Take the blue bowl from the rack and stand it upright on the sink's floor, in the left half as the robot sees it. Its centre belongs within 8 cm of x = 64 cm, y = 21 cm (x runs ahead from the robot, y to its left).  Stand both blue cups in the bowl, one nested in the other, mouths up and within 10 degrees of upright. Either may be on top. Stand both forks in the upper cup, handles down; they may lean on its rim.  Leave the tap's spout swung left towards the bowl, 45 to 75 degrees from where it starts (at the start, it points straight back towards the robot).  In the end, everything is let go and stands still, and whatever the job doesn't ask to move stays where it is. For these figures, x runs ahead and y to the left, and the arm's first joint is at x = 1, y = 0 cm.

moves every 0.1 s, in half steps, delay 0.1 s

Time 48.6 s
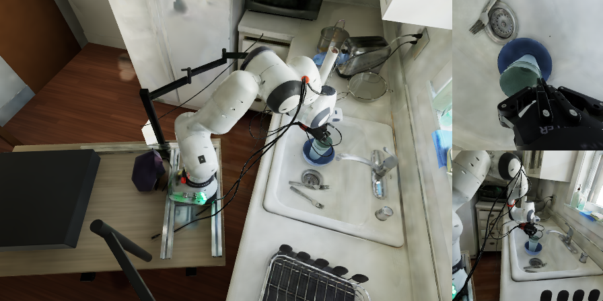C557 R619756440520598503440510580004e532617393

hold
hold
hold
hold
R498498500502498500527
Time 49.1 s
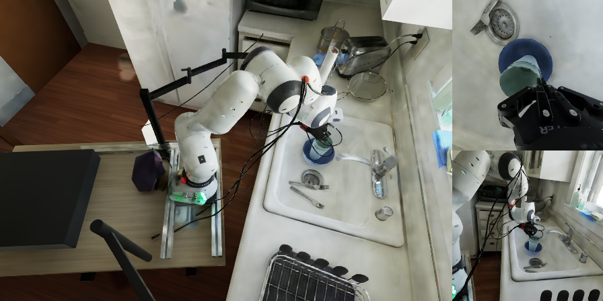C557 R619756440520598502441510580004e532617393

R498498500502498500527
R498498500502498500524
R498498500502498500515
R494478499502498500505
R490458498
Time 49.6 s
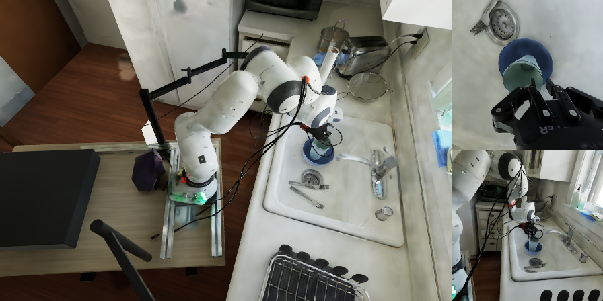C557 R619756440520598502441511580031e531617392

R478422487502502502500
R464392475
R441374442501510506500
R424366412501516510500
R410370386502520512500
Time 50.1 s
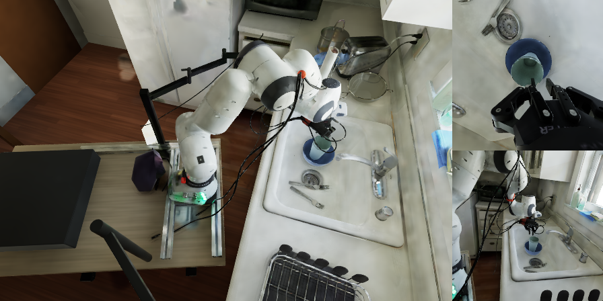C557 R617740435520598502444510582031e523608387

R402376373502522512500
R405390363502524512500
R408402356504526512500
R419422350504526512500
R432436342506526511500
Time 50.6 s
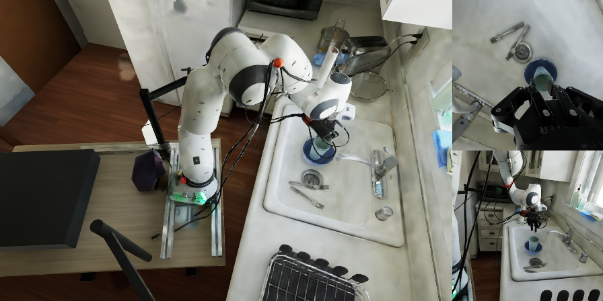C557 R607721412515599499457508590031e505594378

R447456336506526511500
R459472334505526509500
R474484336505526509500
R484490341508526511500
R529492368508530511500
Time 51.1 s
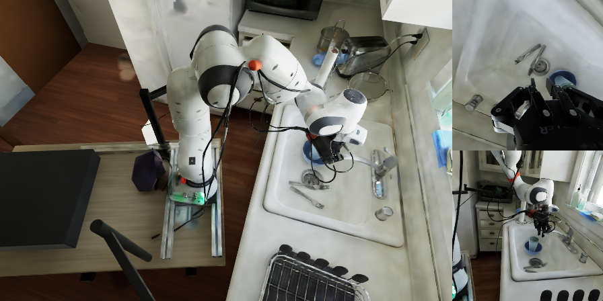C557 R601714379508600497474505596031e495590372

R573492396508532511500
R610496451508528511500
R633506494508526511500
R620516520507520509500
R601522529507516509500
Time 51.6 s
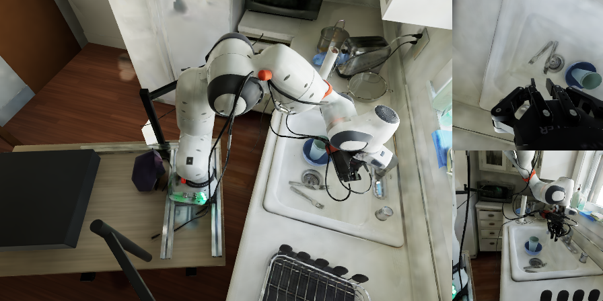C557 R615710361502600497492504600031e504593368

R567520528507510507500
R542512524507508505500
R523506519507506503500
R513502518506504501500
R507500517506504501500
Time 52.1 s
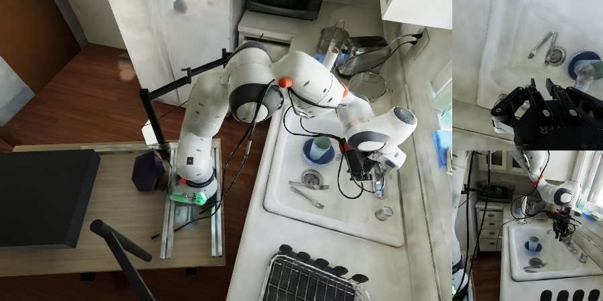C557 R623712362500600497495503600031e513598368

R505502518506504501500
R504502516
R503504510
R503504506
hold
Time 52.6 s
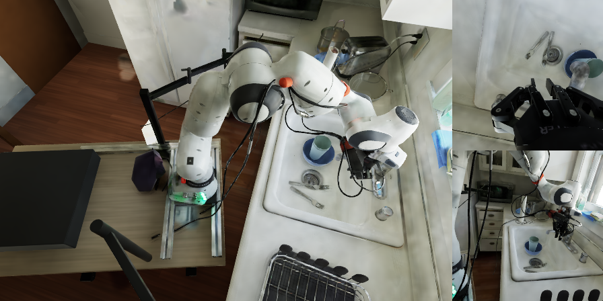C557 R623712364500600500496500600031e514598368

hold
hold
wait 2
R495498519500504500500
R491498538500510500500
R488498569500518500500
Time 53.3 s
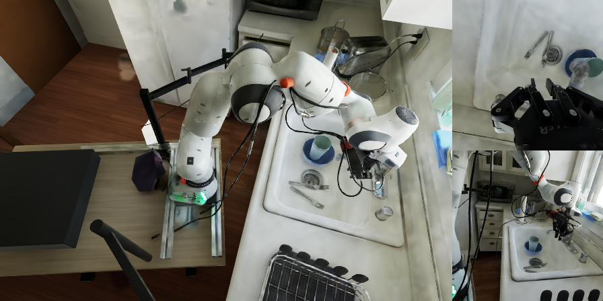C557 R623713365500600500498500600031e514598369

R483498589500522500500
R485498603500526500500
R486498607500526500500
R495498604498528500500
R503498599498528500500
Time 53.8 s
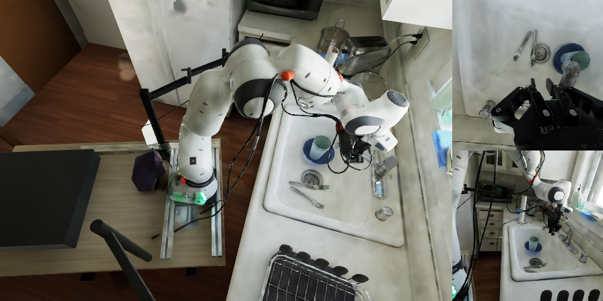C557 R623713384499600500513500599031e514599373

R518498594498528500500
R534500592498528500500
R547504588498528500500
R559506584498528500500
R568508579496528501500
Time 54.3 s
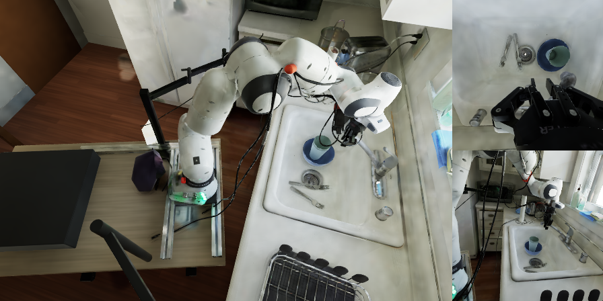C557 R627712405499600501533499594031e518602379

R574508574496528501500
R569508558496522499500
R563506543496518499500
R545506520496512499500
R531504503496506499500
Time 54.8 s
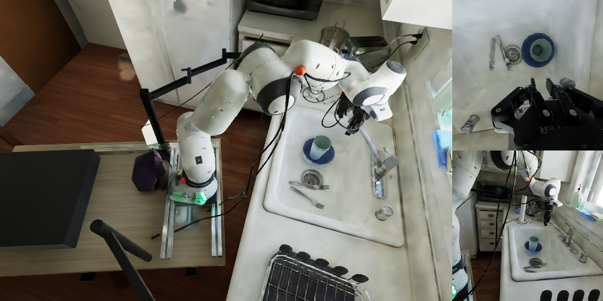C557 R636712418499600502545499589031e526608384

R519502493
R510500488
R506498487
R506498487
R504500487
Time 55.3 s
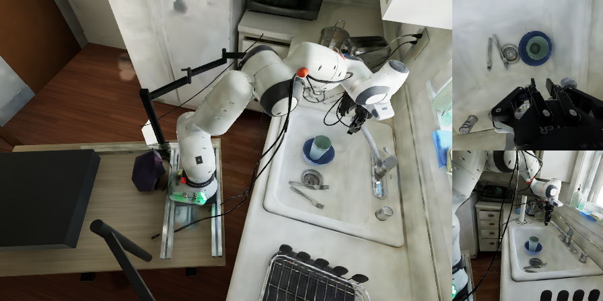C557 R638713419499600502547498588031e528611385

R503502491
R501502496
hold
hold
hold
